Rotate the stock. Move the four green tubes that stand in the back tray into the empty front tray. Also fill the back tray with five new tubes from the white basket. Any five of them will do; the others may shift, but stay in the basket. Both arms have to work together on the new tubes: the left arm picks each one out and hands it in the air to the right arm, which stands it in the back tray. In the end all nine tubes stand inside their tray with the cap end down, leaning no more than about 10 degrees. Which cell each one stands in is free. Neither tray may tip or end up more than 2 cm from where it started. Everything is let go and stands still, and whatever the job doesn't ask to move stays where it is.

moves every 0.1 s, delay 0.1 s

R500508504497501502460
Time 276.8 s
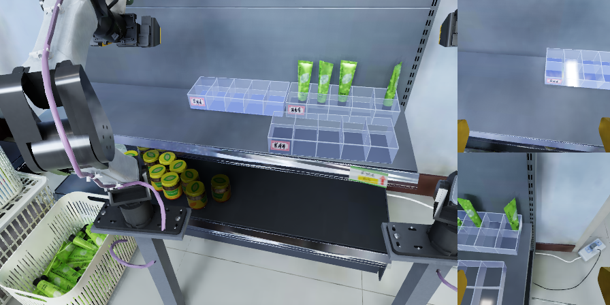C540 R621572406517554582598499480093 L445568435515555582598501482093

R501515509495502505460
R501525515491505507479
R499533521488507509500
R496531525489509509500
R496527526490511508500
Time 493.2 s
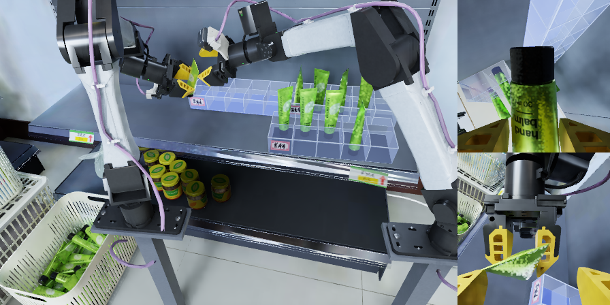C540 R477597448409531528509447584062 L472613455585549520508450586032

R490516501496500496500
R492513501496501496500
R492509502497501497500
R492508502497501497500
R492508502497502497500
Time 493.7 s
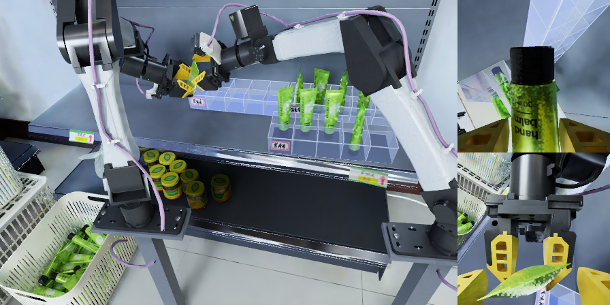C540 R473600448409532526506448585062 L472613455585549520508450586032

R493510502497502497500
R496510502497502497500
R499509502497503497500
R501507502497503497500
R501506502497503497500
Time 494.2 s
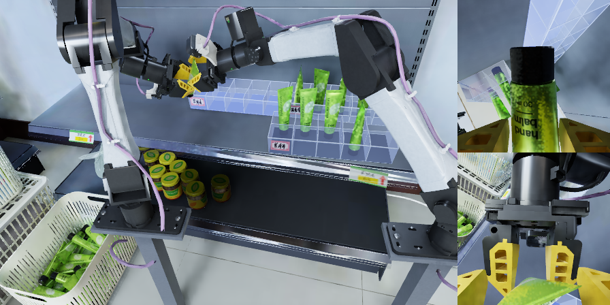C540 R471601449409532525505448585062 L472613455585549520508450586032

R501506502497503497500
R501506502497503497500
R501506502498503497500
R501506501498502498500
R500504500
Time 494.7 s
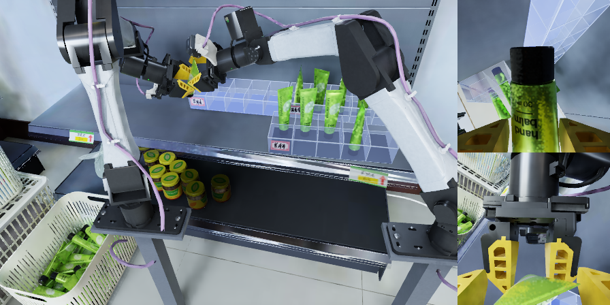C540 R471602449410535527506449586062 L472613455585549520508450586032

R500502500
hold
hold
R500498500
R500498500
R500498500
R500498500
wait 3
R500498500500500501460
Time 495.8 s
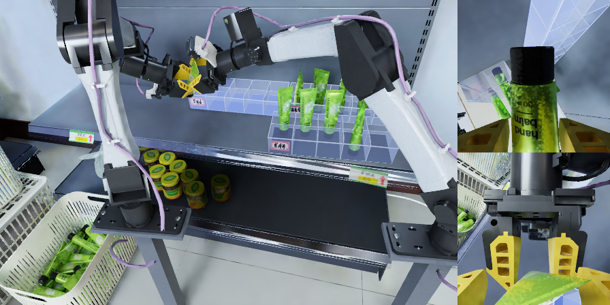C540 R471603449411536527506450587062 L472613455585549520508450586032

R500498500500500501460
R500498500500500500460
R499499499500499500462
R499499500500499500462
R499499500500499500462
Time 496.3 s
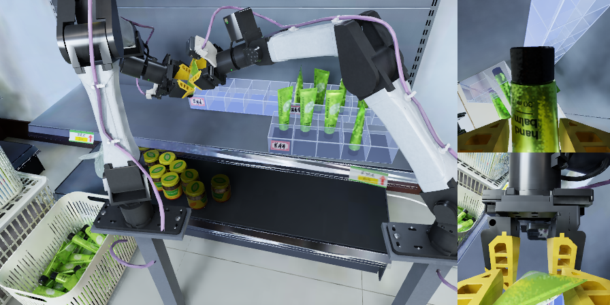C540 R471603449411536527506450586038 L472613455585549520508451586032

R499498499
R500499499
R500499500
hold
L500500500500500500514
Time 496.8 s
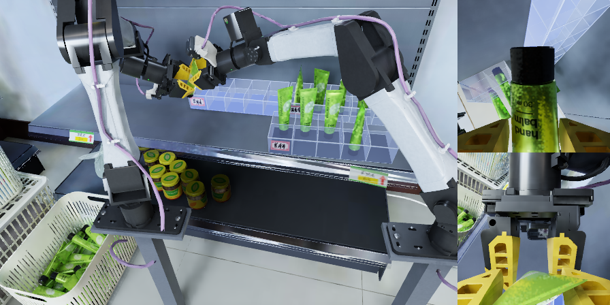C540 R471603449411536527506451587038 L472613455585549520508451587032

L500500499500500500512
L500500500500500500511
hold
hold
hold
